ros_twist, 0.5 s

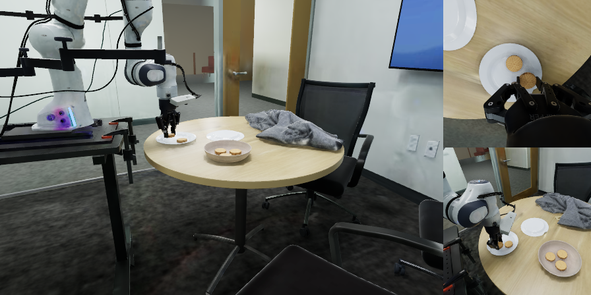R 385 -14 43, 0 -1 -100, -70 -72 0, 46. Camera 326 -1248 415, 22 91 -34, 97 -24 0

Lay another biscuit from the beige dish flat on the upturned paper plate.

twist: {linear: {x: 0.001, y: 0.000, z: -0.002}, angular: {x: 0.00, y: 0.00, z: 0.00}}
gripper: {position: 0.006}
